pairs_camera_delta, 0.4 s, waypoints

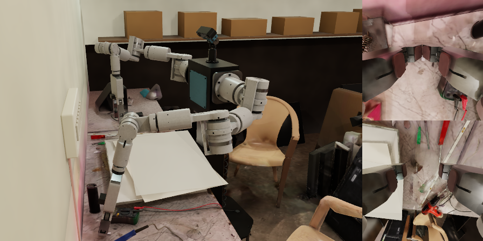R -394 -8 2141, 0 94 35, -37 -32 87, 101. L -308 442 1317, -27 91 32, -4 -34 94, 15. Base. Camera 876, 0 -94 -34

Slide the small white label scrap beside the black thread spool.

R: position x=+0 y=+0 z=+0 rotation rx=+0.1 ry=+0.0 rz=+0.0 | L: position x=-4 y=+0 z=+1 grip=+1 | base forward=+0 left=+0 turn_left=+0.0
